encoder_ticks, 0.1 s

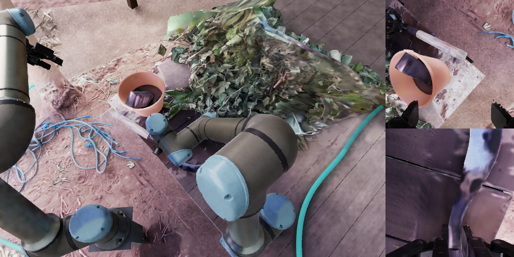R joints 126 -73 124 -150 -95 -18, 341 85 26, 15 2 -99, -80 59 -11, 19. L joints 107 -72 71 -82 -122 35, 570 472 347, 5 -53 -85, 27 82 -50, 87. Camera -106 -32 1031, 47 -2 -88, -6 -100 -1
3484,1223,3462,338,972,1847,19,3267,1231,2859,1112,658,2444,87

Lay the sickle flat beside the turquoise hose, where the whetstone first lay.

3483,1225,3463,336,972,1846,0,3267,1231,2859,1112,658,2444,87
